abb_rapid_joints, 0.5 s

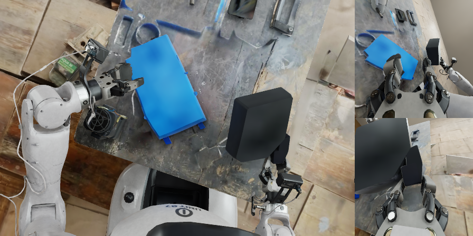R joints -140 -92 103 -117 -74 -14 -11, 241 -295 114, 95 -1 -31, -7 -98 -21, 43. L joints 81 -68 -96 -110 16 -11 -71, 428 166 277, 47 -77 -43, -45 -63 63, 51. Camera 280 36 1195, 5 0 -100, 11 -99 1
T_ROB_R: MoveAbsJ [-140.5,-91.9,102.9,-117.0,-73.5,-14.2,-10.9], vmax, fine, tool0;
T_ROB_R: g_MoveTo 43.4;
T_ROB_L: MoveAbsJ [81.4,-68.3,-96.0,-109.9,16.1,-11.4,-71.2], vmax, fine, tool0;
T_ROB_L: g_MoveTo 51.1;

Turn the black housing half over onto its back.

T_ROB_R: MoveAbsJ [-134.5,-91.6,102.9,-110.7,-62.2,-21.6,-13.4], vmax, fine, tool0;
T_ROB_R: g_MoveTo 0.0;
T_ROB_L: MoveAbsJ [77.9,-69.8,-88.6,-103.7,6.2,-11.2,-69.8], vmax, fine, tool0;
T_ROB_L: g_MoveTo 49.8;
